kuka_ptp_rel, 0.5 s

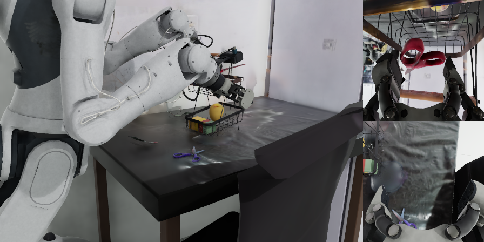R joints -89 -79 92 -126 -77 -3 63, 459 -241 184, 81 12 -57, 15 -99 0, 121. L joints 38 -87 -50 -90 -102 -38 84, 561 27 243, 65 -9 -76, 8 100 -4, 69. Camera -229 -1022 394, 51 82 -26, 85 -53 0

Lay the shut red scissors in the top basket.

L: PTP_REL {A1 1.83, A2 1.23, A3 -0.19, A4 -0.95, A5 -0.07, A6 -0.02, A7 -1.64}
L: GRIP(50.3)
